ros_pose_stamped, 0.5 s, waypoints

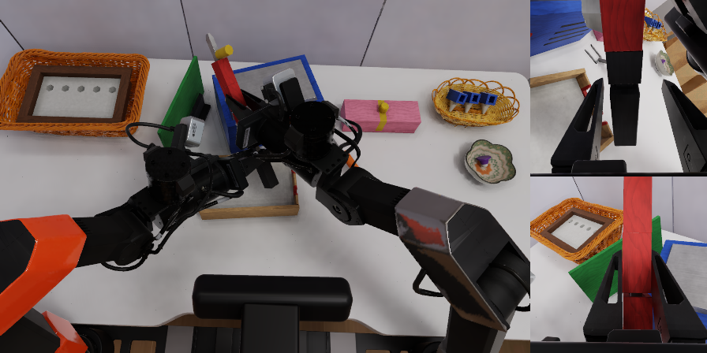R 399 62 213, 71 69 -14, 65 -71 -25, 20. L 326 23 157, 65 -71 -26, -34 -57 75, 45. Camera 18 8 744, 41 0 -91, 4 -100 2
right_pose: {position: {x: 0.3986, y: 0.0618, z: 0.2130}, orientation: {x: -0.728, y: -0.193, z: -0.571, w: 0.325}}
right_gripper: {position: 0.0196}
left_pose: {position: {x: 0.3259, y: 0.0227, z: 0.1570}, orientation: {x: 0.792, y: 0.019, z: 0.399, w: 0.461}}
left_gripper: {position: 0.0450}

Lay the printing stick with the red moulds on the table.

right_pose: {position: {x: 0.3914, y: 0.0593, z: 0.2049}, orientation: {x: -0.730, y: -0.232, z: -0.554, w: 0.325}}
right_gripper: {position: 0.0000}
left_pose: {position: {x: 0.2965, y: 0.0728, z: 0.1674}, orientation: {x: 0.802, y: 0.000, z: 0.407, w: 0.437}}
left_gripper: {position: 0.0459}
